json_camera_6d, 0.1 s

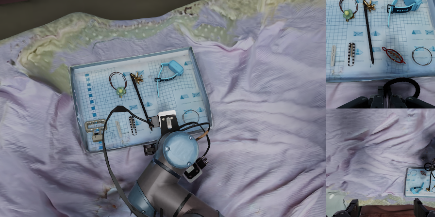R 366 38 997, -12 -11 99, -98 18 -10, 88. L 6 100 1393, -11 4 99, 98 -16 11, 8. Camera 1396, 0 -37 -93
{"right": {"position": [0.366, 0.038, 0.997], "rotation": [0.170, 0.977, 0.132, -0.978, 0.184, -0.097], "gripper": 0.088}, "left": {"position": [0.006, 0.100, 1.393], "rotation": [-0.161, -0.987, 0.027, 0.981, -0.157, 0.113], "gripper": 0.008}}

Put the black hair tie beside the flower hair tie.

{"right": {"position": [0.366, 0.038, 0.997], "rotation": [0.170, 0.977, 0.132, -0.978, 0.184, -0.097], "gripper": 0.088}, "left": {"position": [-0.009, 0.079, 1.375], "rotation": [-0.072, -0.994, 0.087, 0.993, -0.064, 0.098], "gripper": 0.000}}
